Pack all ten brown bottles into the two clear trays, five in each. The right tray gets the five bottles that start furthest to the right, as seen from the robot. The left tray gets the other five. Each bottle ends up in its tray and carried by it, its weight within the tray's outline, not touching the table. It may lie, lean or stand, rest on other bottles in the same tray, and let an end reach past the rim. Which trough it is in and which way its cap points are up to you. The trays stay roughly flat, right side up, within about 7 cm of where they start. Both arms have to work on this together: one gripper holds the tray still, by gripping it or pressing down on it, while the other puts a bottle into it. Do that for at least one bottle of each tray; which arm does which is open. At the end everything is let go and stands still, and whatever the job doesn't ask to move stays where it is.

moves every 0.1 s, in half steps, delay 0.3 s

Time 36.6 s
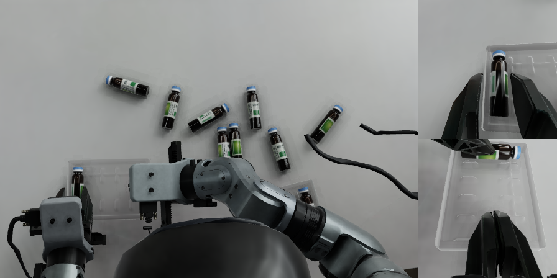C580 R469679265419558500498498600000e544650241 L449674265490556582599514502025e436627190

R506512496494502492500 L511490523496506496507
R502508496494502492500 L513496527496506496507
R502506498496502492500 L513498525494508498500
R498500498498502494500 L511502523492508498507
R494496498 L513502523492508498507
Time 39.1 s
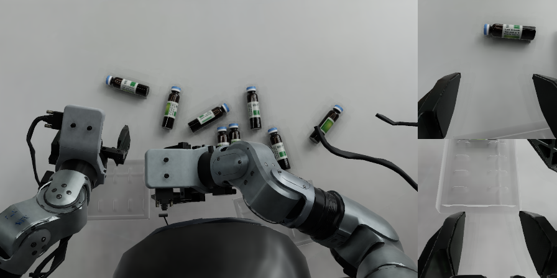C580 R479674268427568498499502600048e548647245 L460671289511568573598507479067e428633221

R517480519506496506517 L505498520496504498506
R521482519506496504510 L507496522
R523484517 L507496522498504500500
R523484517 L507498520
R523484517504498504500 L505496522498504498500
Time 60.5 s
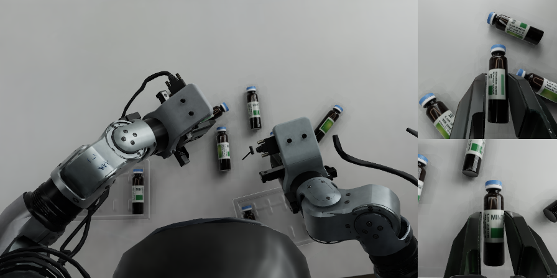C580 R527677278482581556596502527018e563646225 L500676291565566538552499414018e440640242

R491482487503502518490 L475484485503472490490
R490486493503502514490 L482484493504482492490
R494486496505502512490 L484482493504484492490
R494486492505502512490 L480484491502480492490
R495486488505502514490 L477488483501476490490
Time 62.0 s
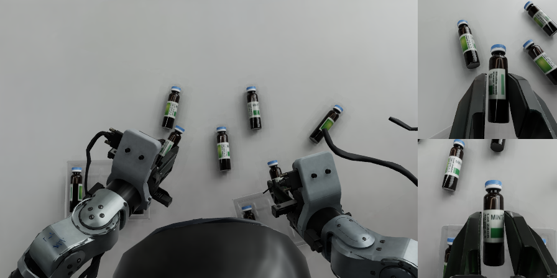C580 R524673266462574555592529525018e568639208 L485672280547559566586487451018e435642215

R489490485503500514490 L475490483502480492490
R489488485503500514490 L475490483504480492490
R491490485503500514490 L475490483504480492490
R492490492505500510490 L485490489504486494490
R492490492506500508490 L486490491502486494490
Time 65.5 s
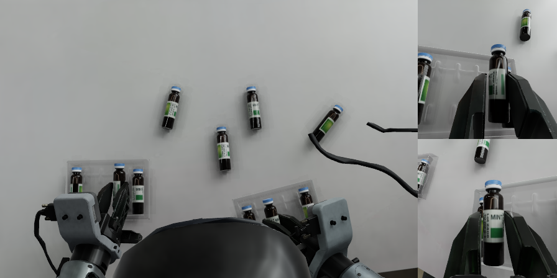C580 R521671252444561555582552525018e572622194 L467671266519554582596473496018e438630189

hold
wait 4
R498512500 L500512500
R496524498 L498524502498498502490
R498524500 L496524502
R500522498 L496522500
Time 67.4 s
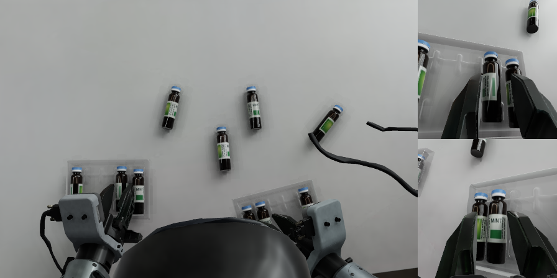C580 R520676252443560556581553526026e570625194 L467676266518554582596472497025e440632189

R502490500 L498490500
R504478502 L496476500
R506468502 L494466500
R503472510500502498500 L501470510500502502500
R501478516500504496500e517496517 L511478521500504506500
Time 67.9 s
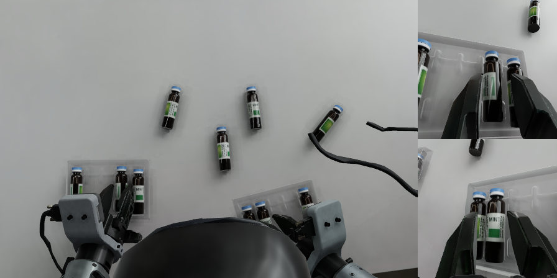C580 R520676252443561556581553525025e570625194 L467676266518555582596473497025e440632189

R499482520e517502523 L517482525498506508500
R497486514 L515490515496506506500e478506533
R495490520500504498500 L514498509496506506500e480504531
R497496526500504492500 L513500511496504504500
R496496532503504490500 L515498517498504504500
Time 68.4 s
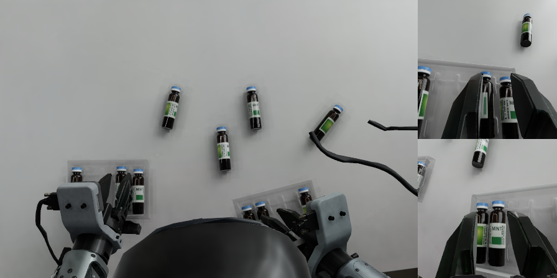C580 R521671254445562556583550525025e573623196 L467670269517555582597477495025e437632193

R496496530501504490500 L515502515496506506500
R496498530499504490500 L515502515496506506500
R497498524498502494500 L511502511496504504500
R499500524498502494500e506518534 L511504511496502504500
R501500526500504492500e504518538 L511504511496502504500
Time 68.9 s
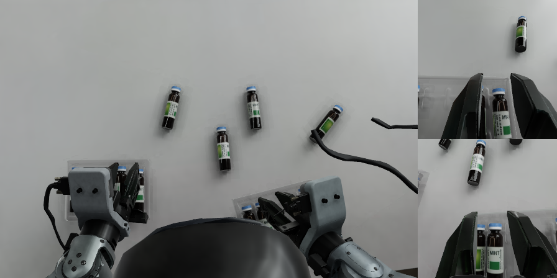C580 R520670261451564559586545523025e574628202 L470670273518556581598481492025e434635200

R498502532501504490500 L511504515498504504500
R498502530501506490500 L509506513496504506500
R498504530499504488500 L509504515496504506500e496508534
R500504530499504488500 L511504515496504506500e496508534
R500504530499504488500 L509506513496502506500
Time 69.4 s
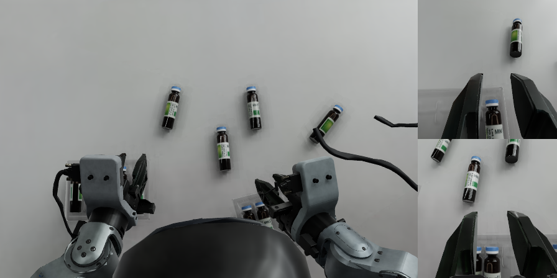C580 R520670267456566561589540522025e574634210 L473670277518558580598484489025e434638205

R502504530501506488505 L509508513496502504504
R500504532501506488505 L511506517496502504500
R502504534501504488500 L511504519498504506500
R500504534501504488500 L513504519498504506500
R502504534501506488500 L511506517496504506500
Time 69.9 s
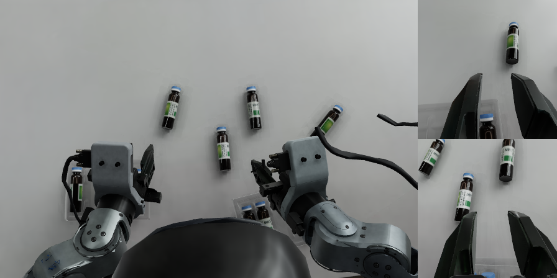C580 R519670274464569563593532519028e571639218 L475670280518559578598487487027e435641212

R500504534503506488500 L511506519496504506500
R503502526503504490500 L507504514498502506500
R502502528503504490500 L509504517498502506500
R502500532503504488500 L511504519498504506500
R500502536503504488500 L513504523498504506500
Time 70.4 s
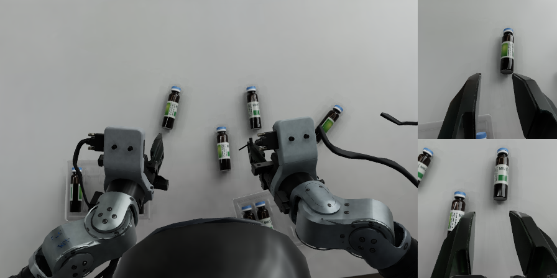C580 R518671281471570565596525516029e568643226 L478670284518561577598490484028e436643218

R502502534503506488500 L509504521498504506500
R502502530503506488500 L509504519
R502500530503504490500 L507502518498502504500
R502500528503504490500 L509502519498502504500
R503498522502504494500 L505500514
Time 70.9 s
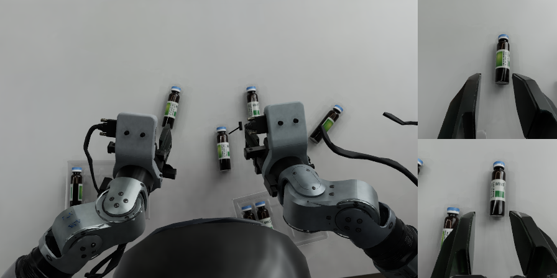C580 R518672286477572566597518514029e565644232 L481671288518562576598494482028e439645224

R501496520502504494500 L505500512
R503496520504502494500 L505498514500502504500
R501494522504502494500 L507498516
R501496520504502494500 L505498514
R501494522506504492500 L505498514500502502500
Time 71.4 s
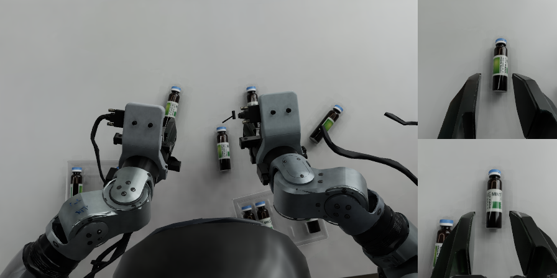C580 R518673290483573566599512512029e562645236 L482672291518564575598496481028e440646228

R503494520504504492500 L503496514
R503492520504504494500 L503498512500502502500
R503492518504502496500 L505498512
R501492516504502496500 L505496512502500502500
R501492518504502496500 L505494512
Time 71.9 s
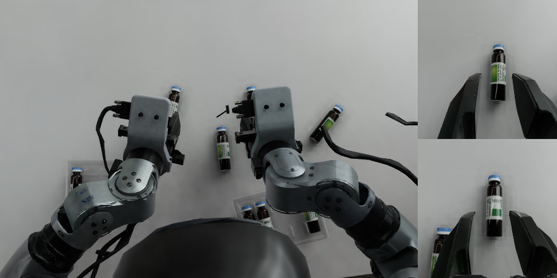C580 R517674292488573567599507510029e560646238 L484673293517565574598498479028e442646231

R501492518506502496500 L503494514502502504500
R501492518506502496500 L501494516
R501492518506502496500 L501496514
R501490520504504496500 L503496512
R501490520504504496500 L503494514
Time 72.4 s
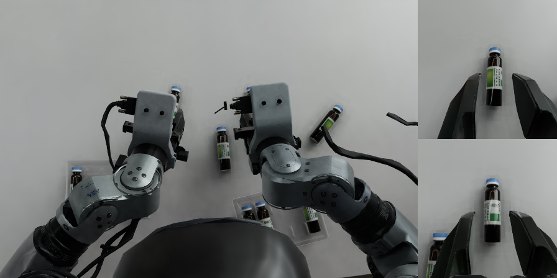C580 R518675293490574567599505510029e559646239 L485673295518565574598499478028e443647233

R501490520504504496500 L503492514502500502500
R501492516504502496500 L503492514
R501490514 L501492510
R501490514 L500494508
R499488514 L500492506
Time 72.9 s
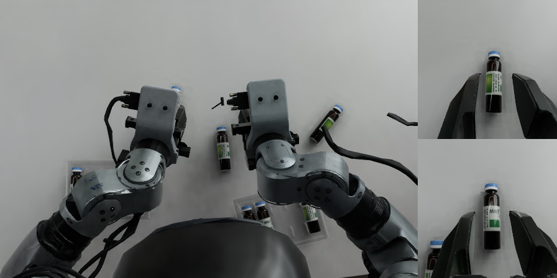C580 R517675295493573567600502508029e558646241 L486674296517566573597500477028e444647235

R499488514 L500492508
R499488512 L500492508
R501490510 L500494506
R504494506 L500496504
R502496506 L500496502
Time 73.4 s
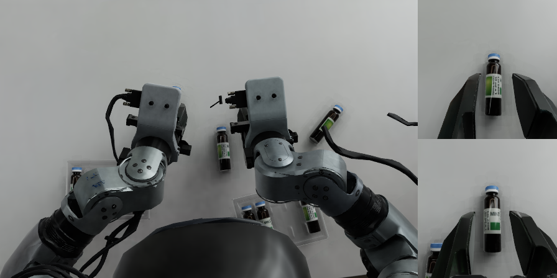C580 R517675296493573568600501508029e557646241 L486673297517566574597500477028e444647235

hold
hold
hold
hold
R500512500 L500512500
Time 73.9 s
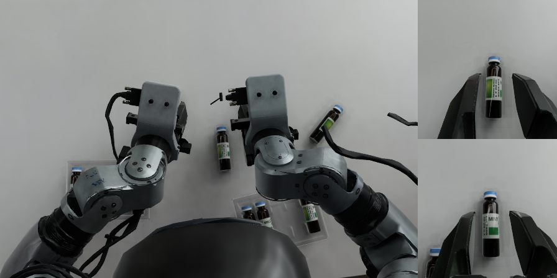C580 R517674297494572569600501508029e557646242 L486673297517565574597500478028e444647236

R500524498 L498524500
R498530496500498500500 L496530502502502502500
R496532494 L498532500
R498532496 L498532500
R500530496 L496530498
R498528494 L498526498
R498518494500500500478 L500516498500500500478
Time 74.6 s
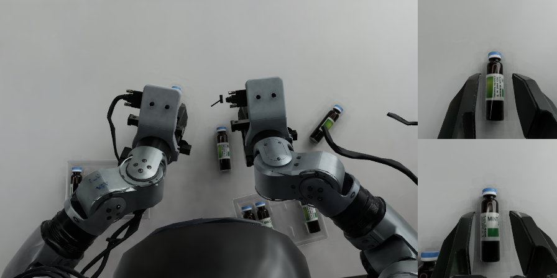C580 R518678297494572570600500508029e557646241 L486677297517565574597500477028e444647234

R498510494500500500478 L500508498500500500478
R498506494498500500488 L500504498500500500489
R496506494498498500490 L500504498500500500489
R496506494498498500490 L500504498500500500489
R498506494498498500490 L500504498
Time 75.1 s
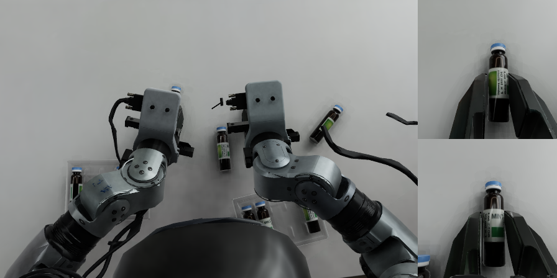C580 R518681297495571570600500507018e557646240 L486680298517565574597501477018e445648233

R498494494 L500492498
R498482494 L500480498
R498470494 L500468498
R500460502 L500460502
R500468506 L500470502
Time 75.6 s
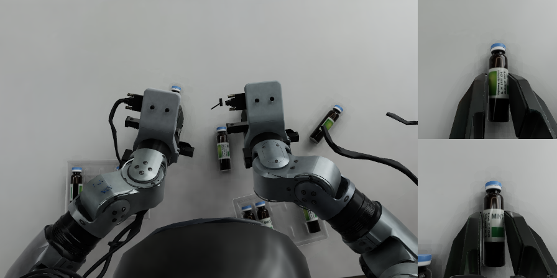C580 R518681297494572570600500508018e557646240 L486680297517565574597501477018e445648233

R502472496502500506490 L494476494500498498490
R505472488502498508490 L489476487500496496490
R503474486504498508490 L489476487500496494490
R503480480503496510490 L487482485500496492490
R503484474503496512490 L485486483500494492490
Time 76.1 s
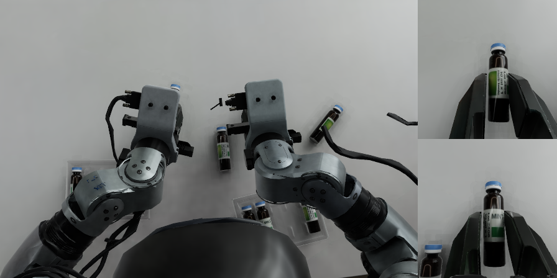C580 R518676295493572569600501509018e558646240 L485675296517565574597500477018e444647234

R505486476503498512490 L485488483500494492490
R499484478503498514490 L487486485502496492490
R501486476503498512490 L483488483502496492490
R503488474503496512490 L481490481502494492490
R503486474505496512490 L483488479502494492490
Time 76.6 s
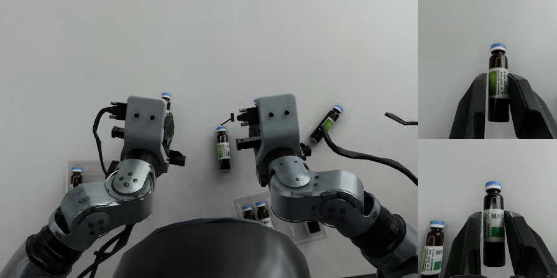C580 R519674290487572569599507511018e562645234 L482673292517566574598496481018e441646229

R505486474505496512490e517494455 L483488481502494492490
R503486476505498512490e512494459 L485488483502496492490
R505486478505498510490 L485488483502496492490
R505488476505496510490 L483490481502496492490
R505488474505498510490 L483490479502496492490
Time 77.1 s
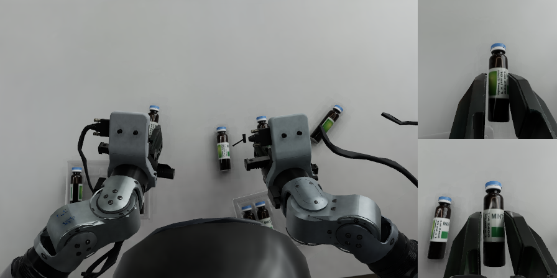C580 R520673283479570568598515514018e566644227 L478673287517565574599491485018e438645223

R506488472505498510490 L483490479502496494490
R504488472505498510490 L481488481502496494490
R504488472505496510490 L479490481502494494490
R501488482506498508490 L485490487502496494490
R501490480504498508490 L487490487504496494490
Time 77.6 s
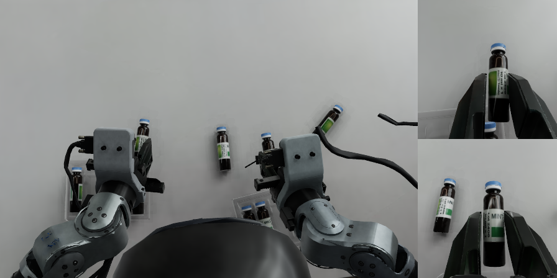C580 R522673276473568568596521516018e570641218 L474672282518565574598486489018e435642216

R503492476503498510490 L485492485504496496490
R506494468501496510490 L481494481502496496490
R504490470503496510490 L481490481502496496490
R502488472505496510490 L479492481502496494490
R502490472505496510490 L481492481504496494490
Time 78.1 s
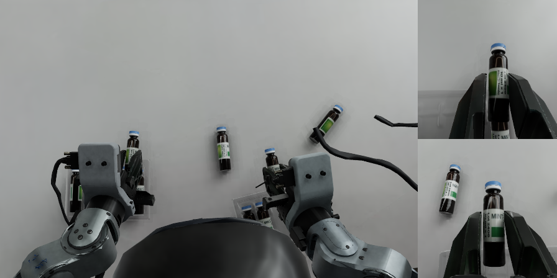C580 R523673270468566568595527518018e572636210 L471672277518565574598482492018e433638209

R501492474506496508490e513464479 L483492485504496496490
R499492484504498506490e513474491 L490490493
R501496482502498506490 L490492491502500498490
R501498478500500508490 L489494487502500498490
R503502474498498506490 L487496485502498498490
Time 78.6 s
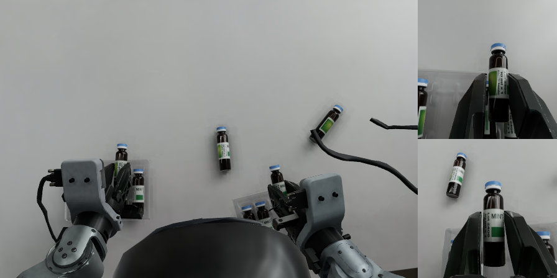C580 R524672265463563568592531522018e575629203 L467672273517564575598479496018e432634202

R501500478 L491494489502498496490
R501500478500498504490 L490494491
R501500478500498506490 L491496489
R501500480 L493496490502498498490
R501500482 L492496492
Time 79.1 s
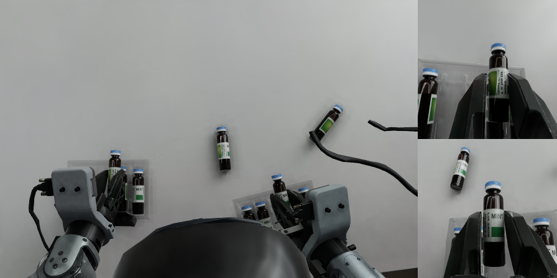C580 R525671261459561568591535523018e576625201 L465672270518563575597476497018e432630198

R501500484500500504490 L494496494e494482496
R501500482e508484500 L494496494500500498490e492480498
R501500484e508484502 L497498490
R499500484498498504490 L497502488
R501500486 L494500492500498498490
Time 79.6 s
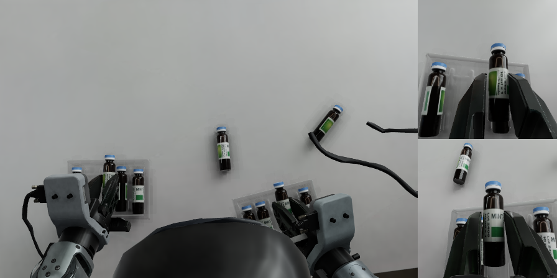C580 R525671258458559569590537524018e576622199 L463671269517563576597476498018e432628196

R501502482 L494500494
R501502482 L492500492
R499500484498500504490 L492502492
R499500484 L492500492498498498490
R501502484 L492500494e494484500
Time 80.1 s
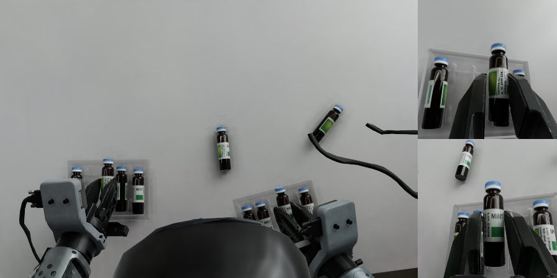C580 R526671256456558569589538525018e577620199 L462671267518562576596474498018e432626195

R501502482 L492502492
R501502482496498502490 L494502492
R499500486 L499504490
R499502488 L498502494
R499502490 L498502496
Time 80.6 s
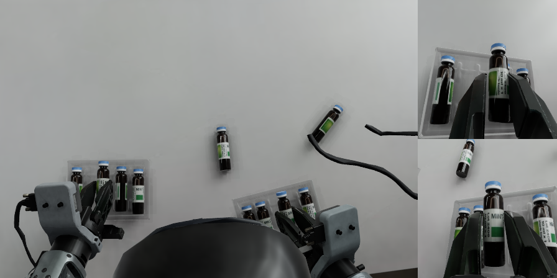C580 R526671255455557569589539525018e577619198 L461671266518562576596474499018e431623194

R498502492 L498502496
R498502492 L498502496
R498500492 L498502496
R500500494
hold
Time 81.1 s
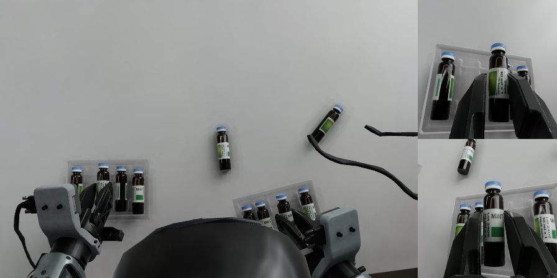C580 R526672254454558568588539526018e577618198 L461671266518562576596473499018e431623194

hold
hold
hold
R496510502 L500512500
R492522504 L500522502
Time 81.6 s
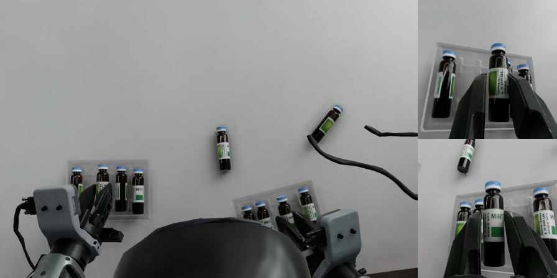C580 R526672253454558568588540525018e577618197 L461671265518563576596473499018e431623194

R494524502 L500522500
R498524498 L500520498
R500520498 L502518498
R500516500 L502514500
R502512498 L502510498
R502508500502498500514 L502506500500500500514
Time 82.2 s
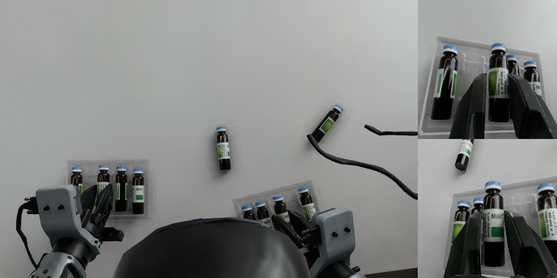C580 R525675254454558568588541525018e575621197 L460675266518563576596473499018e432625194

R500504502502500500507 L504502500500500500507
hold
hold
hold
hold
